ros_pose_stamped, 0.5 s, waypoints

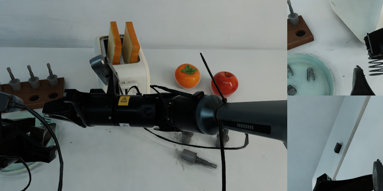R 337 191 175, 16 97 -16, 39 -22 -89, 14. L 300 206 166, 83 -25 -50, -29 -96 0, 35. Camera 19 29 507, 73 -2 -68, -1 -100 2
right_pose: {position: {x: 0.3373, y: 0.1905, z: 0.1755}, orientation: {x: -0.756, y: -0.103, z: -0.193, w: 0.617}}
right_gripper: {position: 0.0136}
left_pose: {position: {x: 0.3004, y: 0.2059, z: 0.1665}, orientation: {x: 0.856, y: -0.127, z: 0.496, w: 0.072}}
left_gripper: {position: 0.0355}

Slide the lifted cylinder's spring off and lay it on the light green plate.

right_pose: {position: {x: 0.3373, y: 0.1905, z: 0.1754}, orientation: {x: -0.756, y: -0.104, z: -0.193, w: 0.617}}
right_gripper: {position: 0.0095}
left_pose: {position: {x: 0.3118, y: 0.2025, z: 0.1628}, orientation: {x: 0.857, y: -0.126, z: 0.494, w: 0.072}}
left_gripper: {position: 0.0325}
